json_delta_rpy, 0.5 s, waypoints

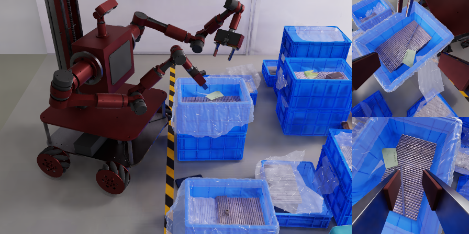R 507 158 480, 43 38 -82, 66 -75 0, 32. L 551 372 570, -17 -54 -83, -95 32 -1, 92. Camera 959 -1534 1463, -28 78 -56, 94 34 0

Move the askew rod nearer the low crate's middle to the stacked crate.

{"right": {"position": {"x": 3.4, "y": -20.5, "z": 6.2}, "rotation": {"roll": 0.0, "pitch": 0.0, "yaw": -2.4}}, "left": {"position": {"x": -0.2, "y": -2.6, "z": -0.4}, "rotation": {"roll": 0.0, "pitch": 0.0, "yaw": -0.2}}}
